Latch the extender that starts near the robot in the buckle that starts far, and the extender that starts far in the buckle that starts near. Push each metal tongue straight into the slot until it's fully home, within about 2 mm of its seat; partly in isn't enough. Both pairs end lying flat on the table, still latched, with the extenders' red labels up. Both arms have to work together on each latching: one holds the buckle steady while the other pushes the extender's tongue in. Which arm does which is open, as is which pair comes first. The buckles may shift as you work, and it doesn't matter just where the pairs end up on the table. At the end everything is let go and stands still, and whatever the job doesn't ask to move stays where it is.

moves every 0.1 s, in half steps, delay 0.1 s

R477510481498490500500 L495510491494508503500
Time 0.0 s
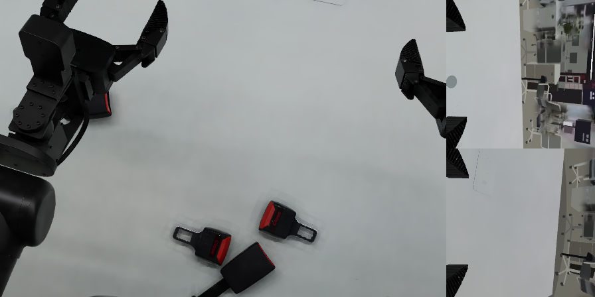C581 R575691319505559581600499495106e561651185 L468692340536528589593496464106e420650205

R456520464494480501500 L487520482491518505500
R449528455492476499500 L479520483491518507500e432482516
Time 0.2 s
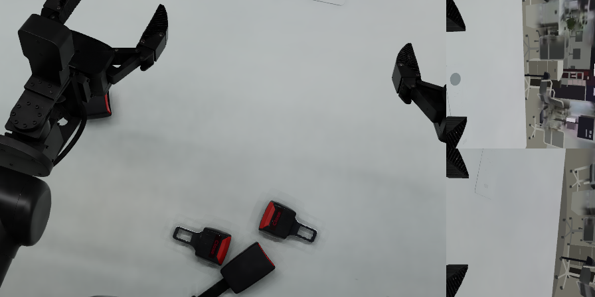C581 R571693315499560580600499502106e562650183 L467695338541531585590496458106e416649206

R449526457492476499500e550478465 L479520483489516508500e430480520
R447526453492476499500e552476466 L487520480489520508500
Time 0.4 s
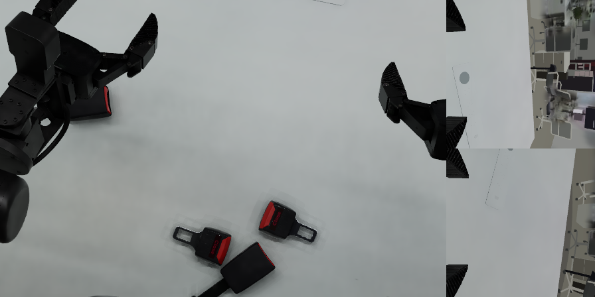C581 R565695311492562578599500511106e567649179 L465697337545536582588496453106e410647207

R451524454493476497500 L489520479491520507500
R445526453494476499500 L483520480491518509500
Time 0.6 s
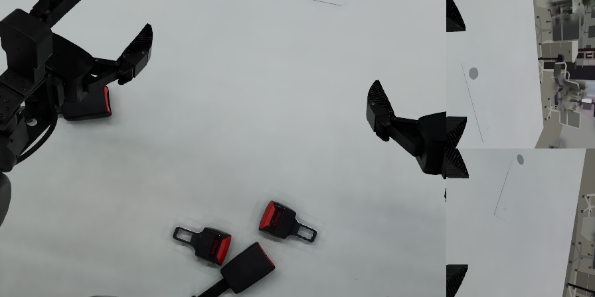C581 R560697307486564576598499519106e571646176 L464699334551540577584497446106e405645209

R445528453492474499500 L481524478489518510500
R449526455492476499500 L481522482489518510500
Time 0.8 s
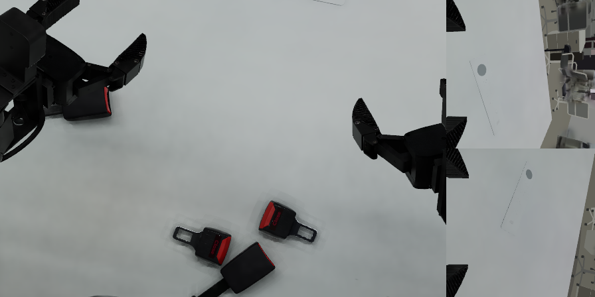C581 R555700302479566572596500528106e574645174 L463702332554545571580497441106e402644210

R451524454493476497500 L481520482491518509500
R445526451493474497500 L481520482491520509500
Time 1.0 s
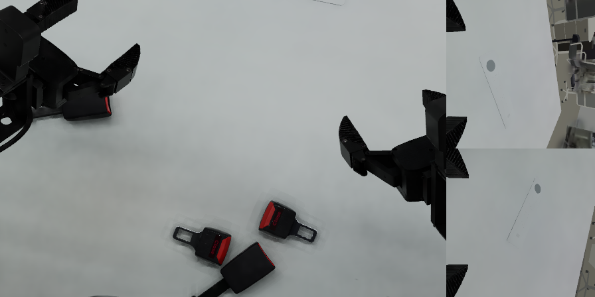C581 R550702298474568569593499536106e577643173 L461704330558549566576497435106e398642212

R447526453493476497500 L483522482491518509500
R447524455493476497500 L484522484493518511500
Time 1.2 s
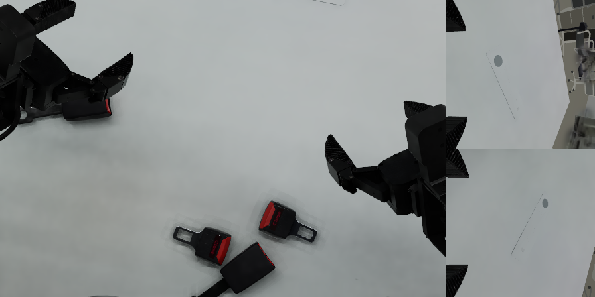C581 R545705293469570565590499544106e580641172 L459706328560553560572498430106e395640214

R445526453493474497500 L485524480492520511500
R447524455493476497500 L481522482492518511500
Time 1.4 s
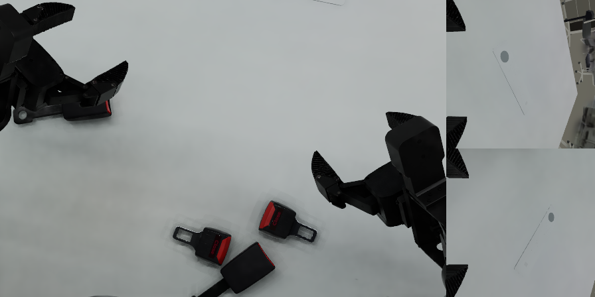C581 R539707288464571560586499552106e582640172 L458709325562557553566498425106e392639216

R447524455493476497500 L483520482493518511500
R445524453493474497500 L483524480493520511500
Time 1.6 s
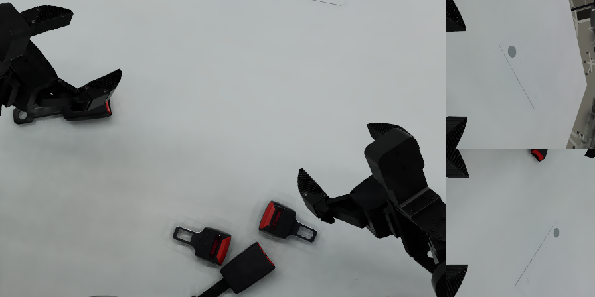C581 R534710284460573555581499559106e584639172 L456711323564561548561498421106e390637219

R447524455495476497500 L483524482493518511500
R449524457495476495475 L484522484493518511474
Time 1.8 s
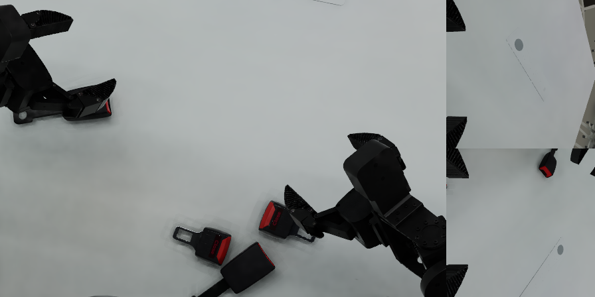C581 R529712279457575551576499565106e586638173 L454713321564564542556498417106e388635221

R447526453493474495475 L485522480494520513474
R449524455495476497479 L483522482496520513478
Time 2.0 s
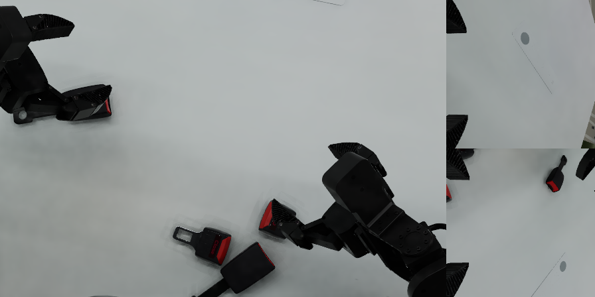C581 R523715275454576545569499572090e587638175 L453715319564568535549499413090e386634224

R449524455495476495490 L485522482495520511490
R447526453495474495500 L483522482496520513500
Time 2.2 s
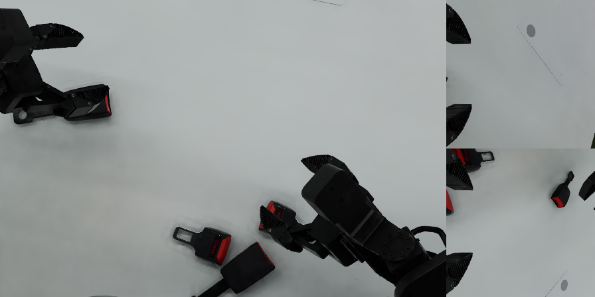C581 R518717270452578540563499578081e588639176 L452718317564571529543499410080e385633226

R447524455495476495500 L483522482496518513500
R449524455495476495500 L483522482496518513500
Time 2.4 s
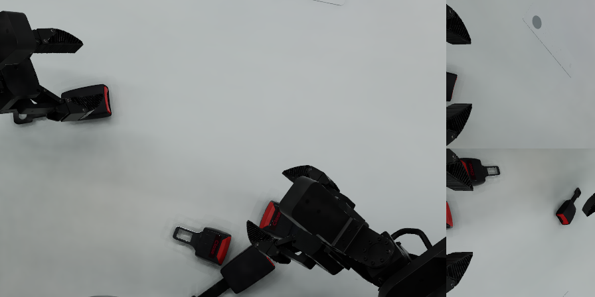C581 R513720266450580534556499583081e588639179 L450720315562575524537499407080e384632228

R449522455495476495500 L483522482498518512500
R454522460497478496500 L486518486497518510500
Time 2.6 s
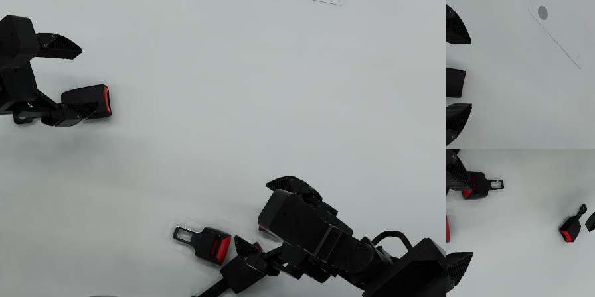C581 R509722261449581529549499587081e588640181 L448722313560578519530500405080e384631230

R466514473498486498500 L492512489497512508500
R473510480498490498500 L493510493499508506500
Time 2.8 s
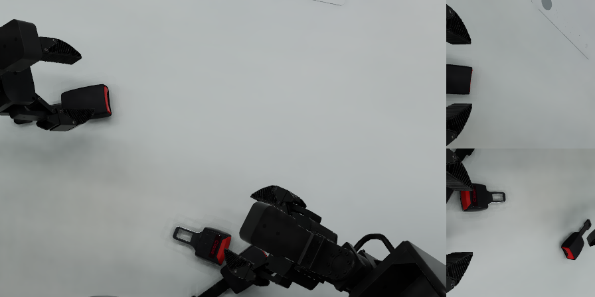C581 R505724258448582525544500590081e587641182 L447724311558580515526499403080e383630232

R475510481498488498500 L493510491501510506500
R477510481498490498500 L491510491501510506500
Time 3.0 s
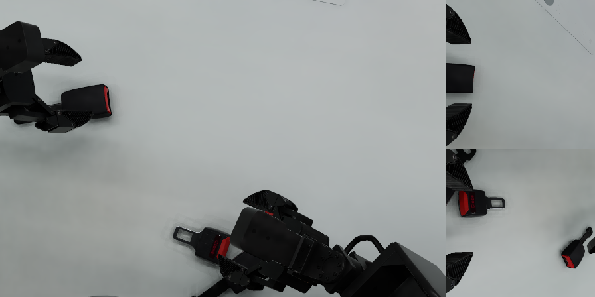C581 R502725256448582522540500592081e587641183 L446725310557581513523500403080e383630233

R482508486500492498500 L493508493499508504500
R484506486500492498500 L495506495499506504500
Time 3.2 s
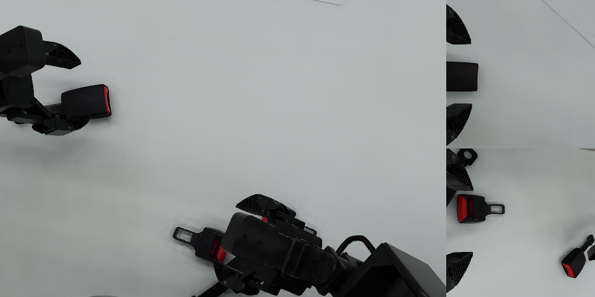C581 R501726255448583521537500593081e586642184 L446726309556582511520500402080e383630233

R486506488500494498500 L495504497501504504500
R486504490500496498500 L495504497501504504500
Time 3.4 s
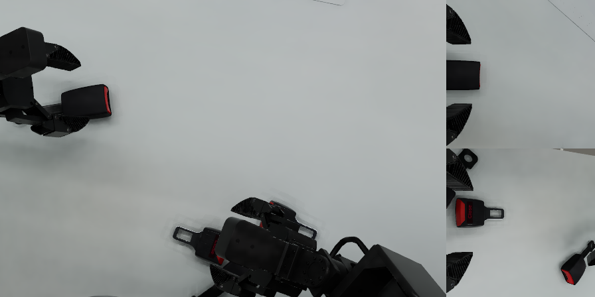C581 R500726254448583520535500594081e586642185 L445727309555583510518500402080e383629234

R486504490498494498500 L495504497501506504500
R486504490498494500500 L497504496500506502500
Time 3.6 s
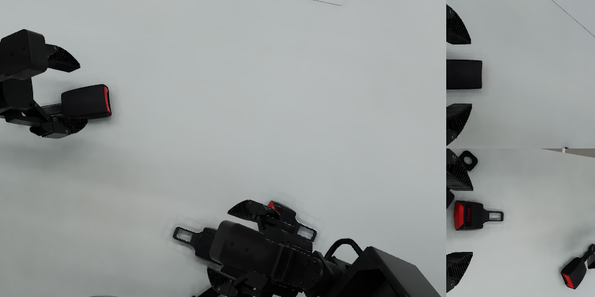C581 R498727252449584518534500594081e585643185 L445727308554583509516500401080e383629234

R491504495 L498504498
R495502497
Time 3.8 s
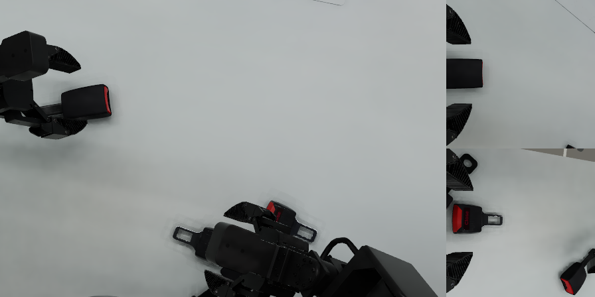C581 R498727252448584517533501595081e585643186 L445727308554583509515500401080e383629234

hold
hold
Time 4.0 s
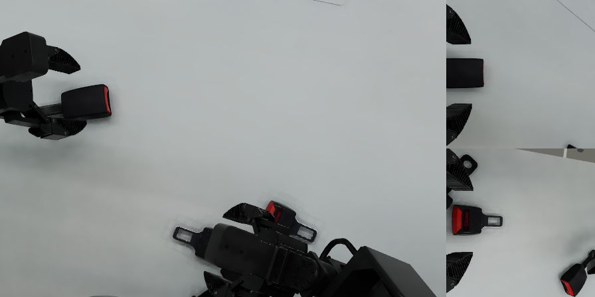C581 R498727252448584517532501595081e585643186 L445727308554583509515500401080e383630234

hold
R496518499 L502518502
R496534499 L502534502
R500538498500502498500 L506536499
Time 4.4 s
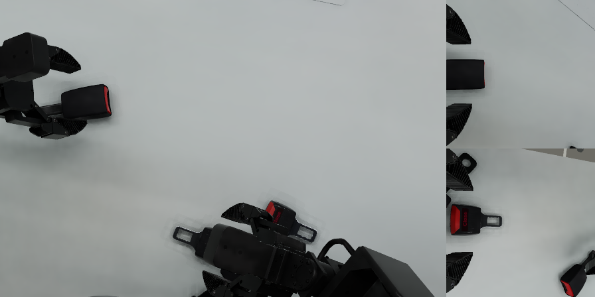C581 R497731252448584517532500595081e584644186 L445731308554584508515500401080e385631235

R498530498 L504528501498498502500
R495520497 L503518504
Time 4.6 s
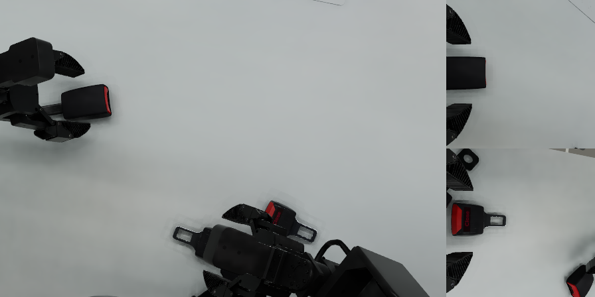C581 R497734252449584518533500594081e583644186 L445734308554584508515500401080e386633235

R500516498500502500486 L503514504500498500486
R500514500500502500486 L502516502502500500486
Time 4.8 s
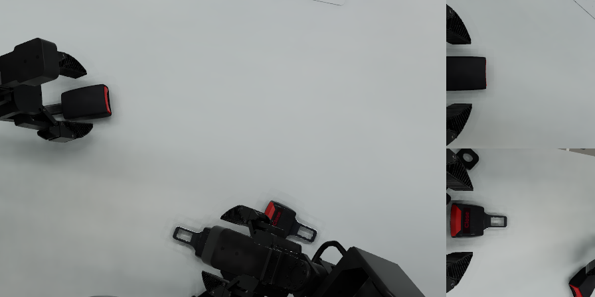C581 R497735252449584519533500594078e582645186 L445735308554584508516500401077e387633236

R500516498498502500489 L504516499500500500489
R500516500500502500495 L502514502
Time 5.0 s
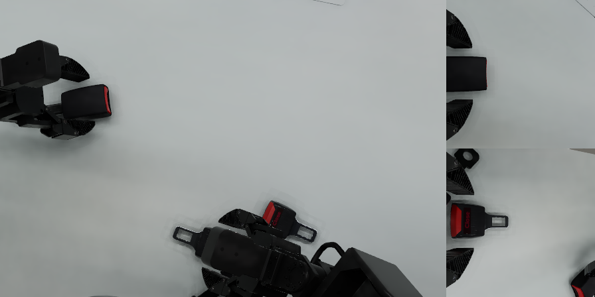C581 R497737251449584518534500594068e582645186 L446737308554584508515500401067e388634236

R500514502 L503514504
R500510500 L502510502
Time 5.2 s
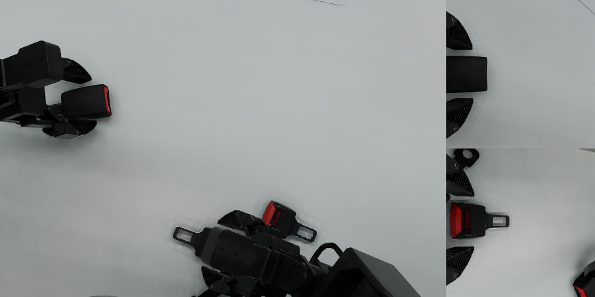C581 R497738251449584519534500594067e581645186 L446738309553584508516500401067e389635237

R500506500500500500460 L502506500500500500460
R500504500500500500460 L502502500502500500460
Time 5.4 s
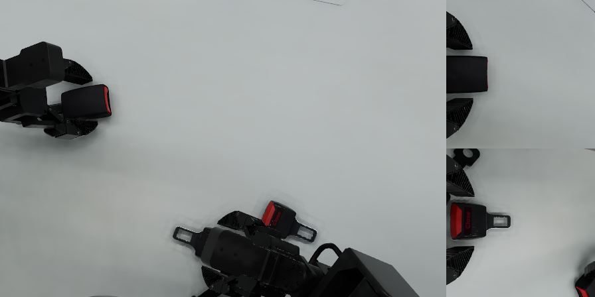C581 R497739251449584519534500594057e581645186 L446739309553584508516500401057e390635237

R500502500500500500460 L502502500500500500460
R500502500500500500460 L500502500500500500460
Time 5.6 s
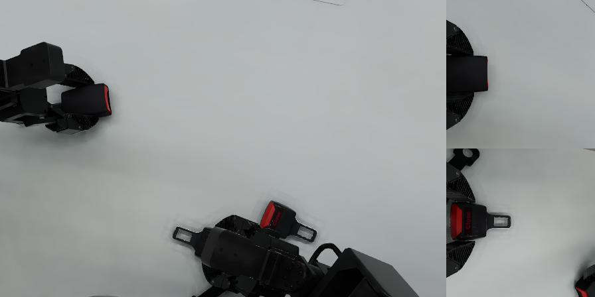C581 R496739251449584519534500594053e581645186 L446739309553584509516500401050e390635237

R502500500500500500460 L500500500500500498460
R502502500500500500460 L500500498500498500460
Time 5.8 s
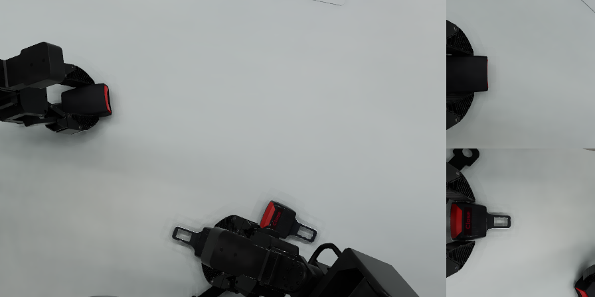C581 R496739251449584519534500594053e581645186 L446739309554584508515500401050e390635237

hold
hold
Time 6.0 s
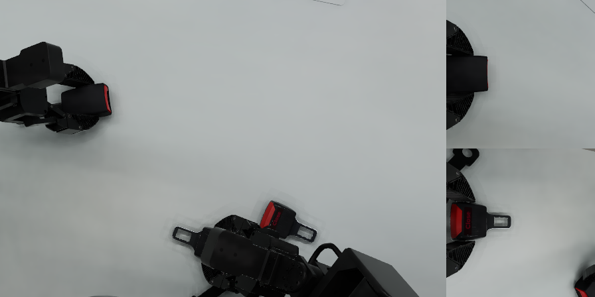C581 R496739251449584519534500594053e581645186 L446739309553584509516500401050e390635237

hold
hold
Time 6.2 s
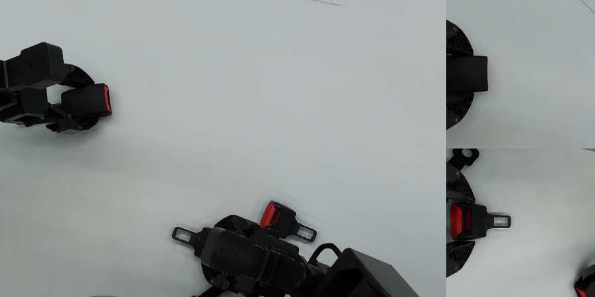C581 R496739251449584519534500594053e581645186 L446739309554584509516500401050e389635236

R492488517 L511488476500510500490
R485474534500496500490 L524474452500520500490
R473476554502492500490 L532478441500526498490
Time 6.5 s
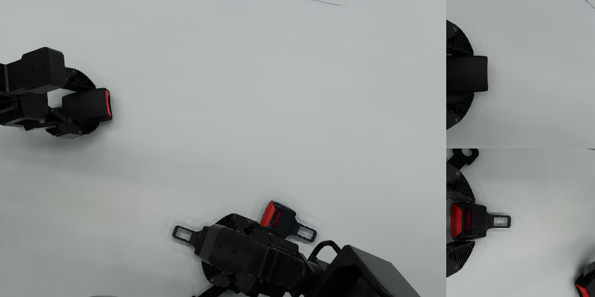C581 R496738254449584517533501594053e580646189 L448737304554584505509500400050e388634235

R465484564502492502490 L533490437500528498490
R471490553500494502490 L527496446500524500490
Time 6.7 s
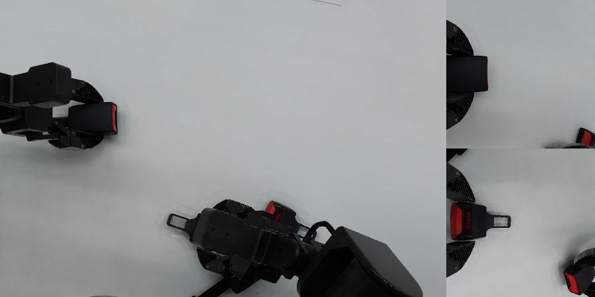C581 R492736260449584516530500595053e578648193 L451736297554584500499500400050e386633234

R476494548500494502490 L525498450500522500490
R476498542 L524498456500520498490
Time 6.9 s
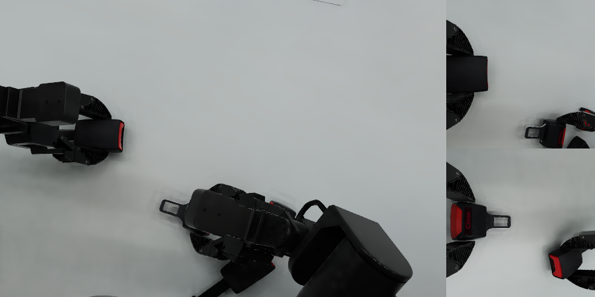C581 R491736264448584515529501596053e576649198 L453736292554584495492500400050e385632234

R477498538502496502490 L522498458500516498490
R480498527 L518498467502514500490
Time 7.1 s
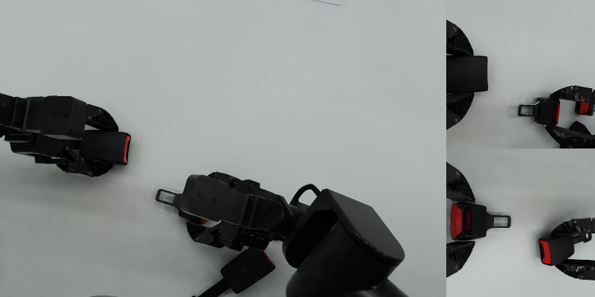C581 R489736268448584515528500596053e574649201 L455736288554584492486500401050e385632234

R486496518500496500490 L513498480500510500490
R486498514 L510502486500506500490
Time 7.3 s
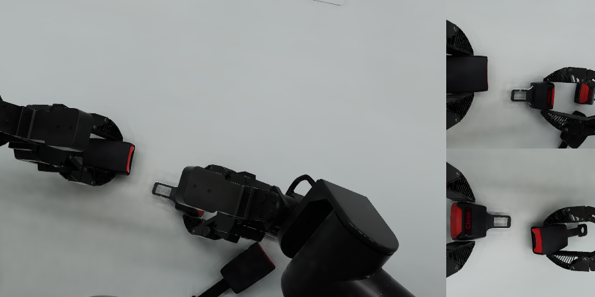C581 R488737270448584514527501596053e573650203 L457737285553584489482499402050e385632233

R488502514 L511504490502506500490
R490504512 L512504488502506498490
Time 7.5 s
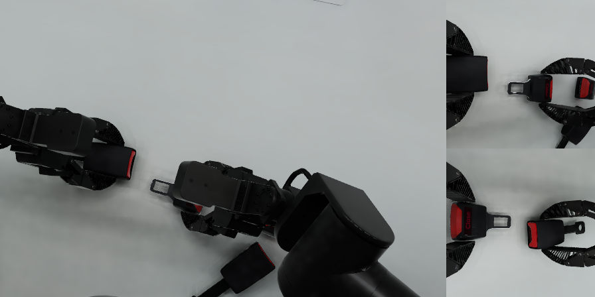C581 R488737271448584514527500596053e572650205 L457737283553584489479500402050e385632233

R489502510502496502490 L511504490500506498490
R487502510 L507504493
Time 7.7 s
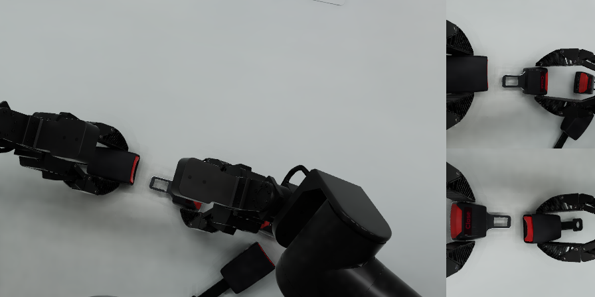C581 R487738272448584514526500597053e571650206 L458738282553584487477500403050e386632233

R487502510 L509502493500504500490
R487500510 L509504491502506500490
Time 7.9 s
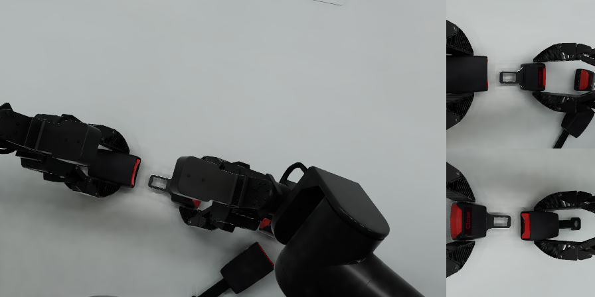C581 R487739273448584514526500597053e571650207 L458739281552584486476499403050e386633233

R491498505 L508500497
R492496501 L504498501
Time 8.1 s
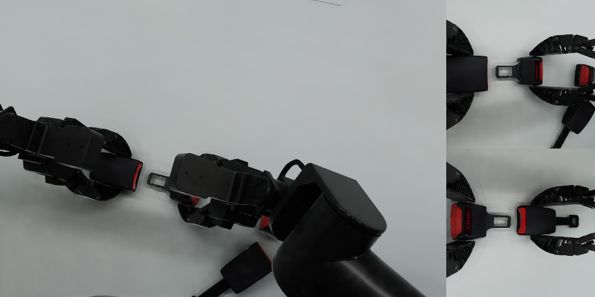C581 R486739274448584514525500597053e570650207 L459739280552584486474500403050e386633233

R494496501 L503498506
R494496501 L503498506
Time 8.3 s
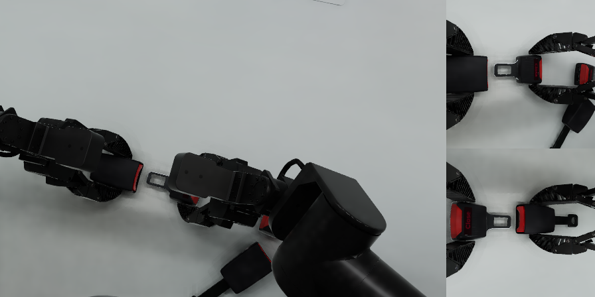C581 R486739274448584514525500597053e570650207 L459739280552584486474500403050e386633233

R494496499 L503496504
R494496499 L503496504
R496498501 L503498504
hold
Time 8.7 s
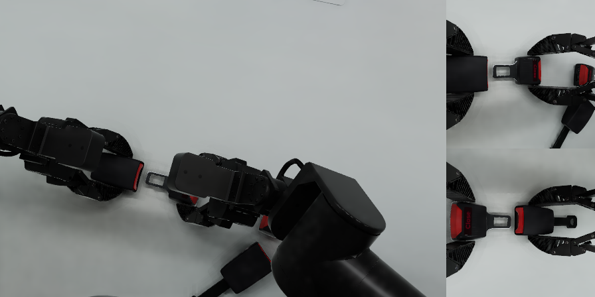C581 R485739274447584514525500597053e570650207 L459739280553584486474500403050e386633233

hold
hold
